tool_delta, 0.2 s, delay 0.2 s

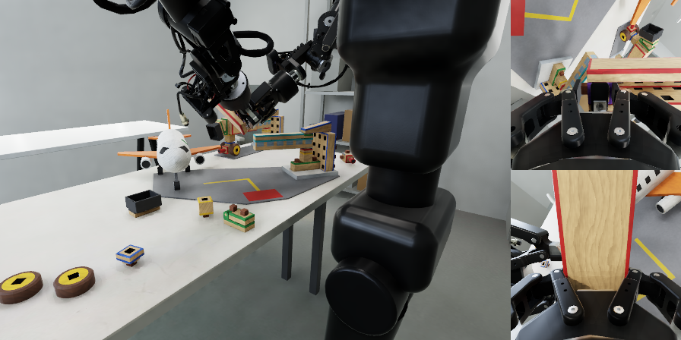R -29 99 756, -74 63 -24, 15 51 85, 65. L -26 85 732, 16 51 85, -65 -59 48, 42. Camera 296, 0 29 96, 100 0 0

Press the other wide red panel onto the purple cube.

R501500499500500501460 L500499487501500500512
